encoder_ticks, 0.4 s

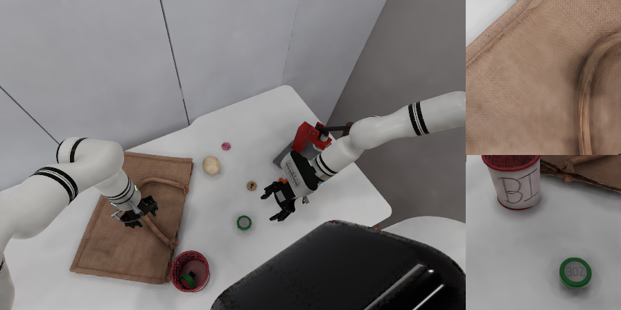R joints 42 65 -164 -90 -59 -23 108, 276 -141 78, 8 54 -84, 99 -15 0, 58. L joints -76 -88 -18 -46 -102 62 129, 401 174 83, 0 0 -100, 26 -97 0, 37. Camera 103 65 776, 45 -23 -86, -46 -89 0
2528,2790,184,1019,1373,1781,3274,58,1189,1044,1839,1522,884,2758,3514,37

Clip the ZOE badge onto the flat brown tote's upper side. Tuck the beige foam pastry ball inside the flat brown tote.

2525,2802,201,1018,1318,1761,3314,58,1189,1044,1839,1522,884,2758,3514,36
